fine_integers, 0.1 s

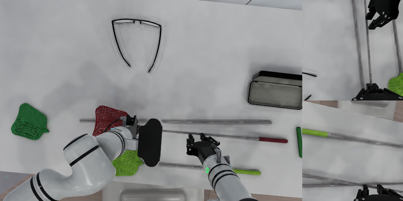R 307 -116 74, 28 16 -95, -9 99 14, 28. L 334 57 83, 0 -17 -98, -100 8 -1, 8. Camera 454 -5 860, -5 2 -100, 1 -100 -2
30699,-11595,7438,-1015,28453,2180,2753,33350,5662,8267,20383,-22215,1894,795

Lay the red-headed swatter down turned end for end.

30986,-12949,7370,-5807,28026,1346,2832,33321,5663,8277,20371,-22468,2327,0
